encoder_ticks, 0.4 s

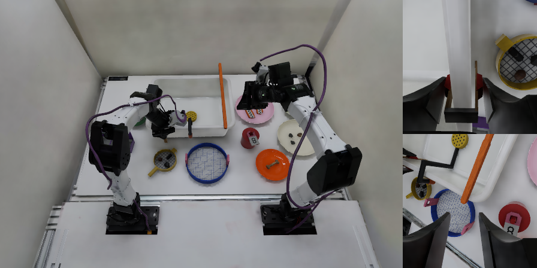R joints 14 88 86 -44 -25 10, 358 -133 255, 51 55 -66, 38 -83 -41, 39. L joints -12 105 79 -56 23 75, 345 192 87, 5 -42 -91, -100 -2 -5, 48. Camera -201 36 959, 52 0 -85, -1 -100 0
2209,3050,3024,1543,1765,2162,39,1909,3240,2945,1410,2309,2906,48

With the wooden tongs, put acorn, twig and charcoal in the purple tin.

2209,3050,3024,1543,1765,2162,39,1908,3226,3102,1236,2310,2905,46
